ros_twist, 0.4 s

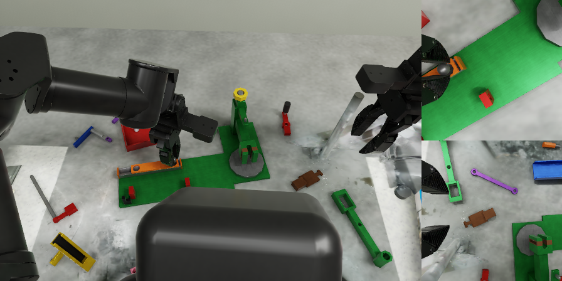R 441 -311 211, -4 25 -97, 99 16 0, 44. L 480 146 53, 1 0 -100, -95 31 -1, 17. Camera -20 18 833, 59 2 -81, 4 -100 0

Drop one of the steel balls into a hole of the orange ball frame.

right_twist: {linear: {x: 0.000, y: 0.000, z: 0.000}, angular: {x: 0.00, y: 0.00, z: 0.00}}
right_gripper: {position: 0.045}
left_twist: {linear: {x: 0.000, y: 0.002, z: -0.013}, angular: {x: 0.00, y: -0.01, z: 0.00}}
left_gripper: {position: 0.038}
